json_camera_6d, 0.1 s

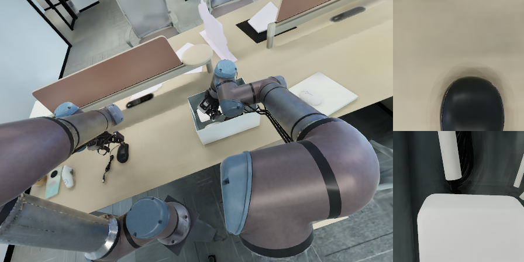R 67 -97 901, -13 39 91, 29 89 -34, 68. L -410 85 911, 26 52 82, -94 33 9, 82. Camera 1012, -25 -52 -82
{"right": {"position": [0.067, -0.097, 0.901], "rotation": [0.950, -0.216, 0.225, 0.285, 0.895, -0.344], "gripper": 0.068}, "left": {"position": [-0.410, 0.085, 0.911], "rotation": [0.225, 0.788, -0.573, -0.940, 0.331, 0.086], "gripper": 0.082}}

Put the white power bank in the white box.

{"right": {"position": [0.068, -0.096, 0.904], "rotation": [0.950, -0.217, 0.225, 0.285, 0.894, -0.344], "gripper": 0.079}, "left": {"position": [-0.410, 0.086, 0.912], "rotation": [0.225, 0.788, -0.573, -0.940, 0.331, 0.086], "gripper": 0.082}}
